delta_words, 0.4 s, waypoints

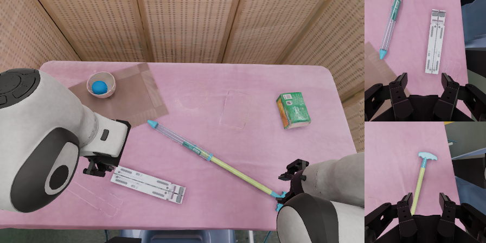R 285 559 24, -2 100 0, -30 0 -95, 51. L -184 521 112, 6 100 -3, -20 -2 -98, 64. Camera 762, 1 93 37, 100 -1 0

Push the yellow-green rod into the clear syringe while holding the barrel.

R right 55 down 108 near 12 cw 15 tipright 1 close 1 L right 94 down 77 away 61 tipnear 2 cw 10 tipright 6 close 1
